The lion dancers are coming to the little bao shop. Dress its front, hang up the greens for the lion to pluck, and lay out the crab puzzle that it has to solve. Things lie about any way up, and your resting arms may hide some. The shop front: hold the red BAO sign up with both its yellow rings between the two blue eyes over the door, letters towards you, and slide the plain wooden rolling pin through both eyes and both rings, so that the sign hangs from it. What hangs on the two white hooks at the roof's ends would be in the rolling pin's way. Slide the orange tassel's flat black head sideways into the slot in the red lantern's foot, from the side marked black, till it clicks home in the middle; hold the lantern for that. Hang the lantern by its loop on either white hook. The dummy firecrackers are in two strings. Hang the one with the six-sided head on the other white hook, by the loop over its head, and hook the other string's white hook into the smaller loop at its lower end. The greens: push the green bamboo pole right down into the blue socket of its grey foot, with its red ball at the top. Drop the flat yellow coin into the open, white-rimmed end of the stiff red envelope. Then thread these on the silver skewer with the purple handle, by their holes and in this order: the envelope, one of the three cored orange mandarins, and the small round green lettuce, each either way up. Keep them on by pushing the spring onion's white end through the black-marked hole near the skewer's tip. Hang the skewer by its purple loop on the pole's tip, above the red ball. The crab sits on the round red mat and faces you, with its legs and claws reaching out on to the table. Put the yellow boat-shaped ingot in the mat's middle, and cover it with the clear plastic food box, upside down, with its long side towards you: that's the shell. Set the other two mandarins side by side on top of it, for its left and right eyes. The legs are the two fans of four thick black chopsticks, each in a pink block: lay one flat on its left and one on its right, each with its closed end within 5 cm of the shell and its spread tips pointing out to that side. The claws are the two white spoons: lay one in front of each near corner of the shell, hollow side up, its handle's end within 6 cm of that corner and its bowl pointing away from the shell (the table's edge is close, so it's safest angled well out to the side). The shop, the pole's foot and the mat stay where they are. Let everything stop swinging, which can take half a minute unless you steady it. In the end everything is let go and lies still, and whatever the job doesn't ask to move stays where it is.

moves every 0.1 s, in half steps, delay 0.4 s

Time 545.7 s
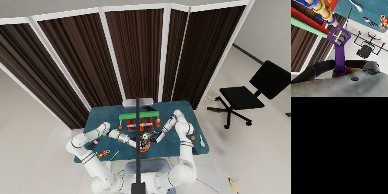C547 R497733355411521540474549417015e560676339 L491707340565527571567522429047e399655310

L504510506
L504510506
L504512506
L504512506500500502490
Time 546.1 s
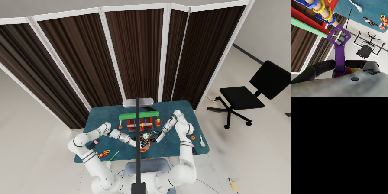C547 R497733355411521540474549417015e560676339 L491710341565527571567522430047e399657312

L502506504
hold
hold
hold
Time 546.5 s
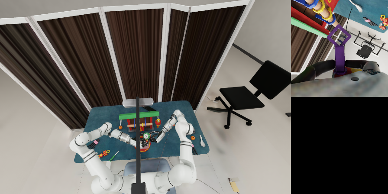C547 R497733355411521540474549417015e560676339 L492712343565527571567522430047e400658313

L502508504
L504512506
L503514508
L502512506
L502510506
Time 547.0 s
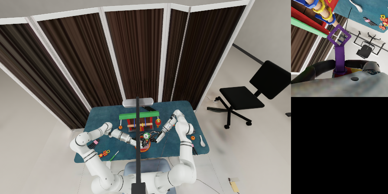C547 R497733355411521540474549417015e560676339 L492713343565527571567523429047e400659314

L502512506
L504512506
L502508504
L500504502
